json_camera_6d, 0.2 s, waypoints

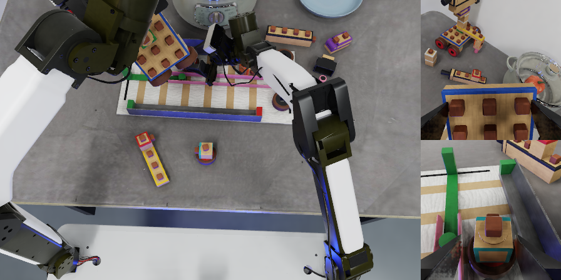R -50 -214 886, -84 0 53, 22 -91 35, 49. L -150 -223 557, -19 -58 79, 84 -52 -18, 77. Camera 795, -1 -35 -94
{"right": {"position": [-0.050, -0.214, 0.886], "rotation": [-0.485, -0.415, -0.769, 0.225, -0.910, 0.349], "gripper": 0.049}, "left": {"position": [-0.150, -0.223, 0.557], "rotation": [-0.515, -0.630, -0.582, 0.836, -0.518, -0.180], "gripper": 0.077}}

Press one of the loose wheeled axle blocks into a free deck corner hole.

{"right": {"position": [-0.053, -0.219, 0.887], "rotation": [-0.484, -0.412, -0.772, 0.238, -0.911, 0.337], "gripper": 0.050}, "left": {"position": [-0.150, -0.223, 0.557], "rotation": [-0.514, -0.632, -0.580, 0.837, -0.518, -0.178], "gripper": 0.036}}
